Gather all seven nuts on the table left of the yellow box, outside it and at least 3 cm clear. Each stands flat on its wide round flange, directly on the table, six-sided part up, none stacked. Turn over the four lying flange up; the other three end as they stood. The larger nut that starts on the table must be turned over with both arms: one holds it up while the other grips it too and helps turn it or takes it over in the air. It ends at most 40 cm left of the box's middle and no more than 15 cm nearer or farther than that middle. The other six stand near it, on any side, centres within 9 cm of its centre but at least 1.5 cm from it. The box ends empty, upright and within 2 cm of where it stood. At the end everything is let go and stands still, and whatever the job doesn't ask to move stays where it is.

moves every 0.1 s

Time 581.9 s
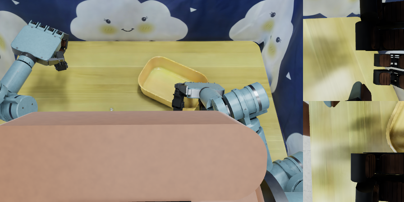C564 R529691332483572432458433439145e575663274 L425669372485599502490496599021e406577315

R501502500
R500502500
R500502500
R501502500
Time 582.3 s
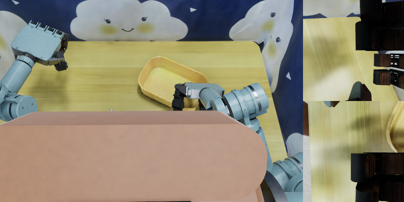C564 R529692332483572432458433439145e575664273 L425669372485599502490496599021e406577315

R500502500
R500502499
R500502499
R500502500
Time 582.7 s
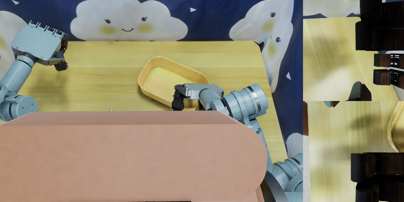C564 R529693332483571432458432439145e575664273 L425669372485599502490496599021e406577315

hold
R501501500
R500501500
R500501500
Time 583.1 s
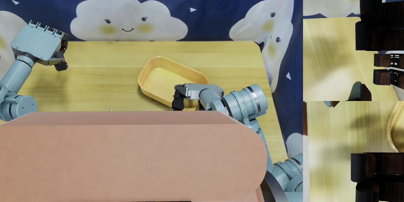C564 R529693332483572432458433439144e576664272 L425669372485599502490496599021e406577315

R500500500
hold
hold
hold
hold
R500499500
R499499500
R499499500
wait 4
R500499500
R500498499
R499499498
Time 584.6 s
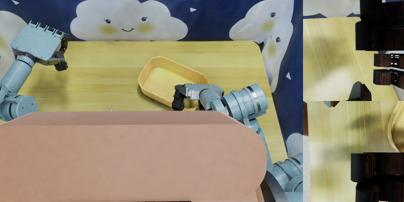C564 R529693332483571432457432440145e575664273 L425669372485599502490496599021e406577315

R499500498
R499500498
R499500498
hold
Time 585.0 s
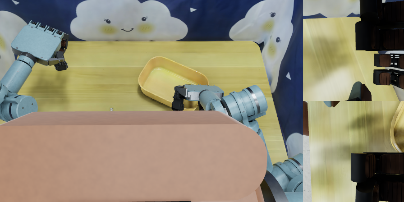C564 R529693331483571432457433440145e575664272 L425669372485599502490496599021e406577315

hold
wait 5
R496497500
R491495500
R490495500
